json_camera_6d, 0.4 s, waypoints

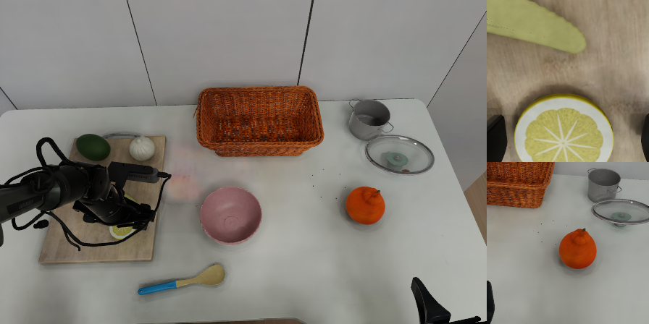R 283 160 459, -8 -49 87, 99 -11 3, 100. L -259 130 772, 2 46 89, 99 13 -9, 79. Camera 750, 0 -55 -84
{"right": {"position": [0.283, 0.160, 0.459], "rotation": [-0.079, -0.864, -0.497, 0.994, -0.106, 0.026], "gripper": 0.100}, "left": {"position": [-0.259, 0.130, 0.772], "rotation": [0.150, -0.877, 0.455, 0.988, 0.125, -0.085], "gripper": 0.079}}

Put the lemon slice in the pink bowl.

{"right": {"position": [0.283, 0.160, 0.459], "rotation": [-0.079, -0.864, -0.497, 0.994, -0.106, 0.026], "gripper": 0.100}, "left": {"position": [-0.263, 0.137, 0.772], "rotation": [0.145, -0.869, 0.473, 0.989, 0.124, -0.077], "gripper": 0.061}}
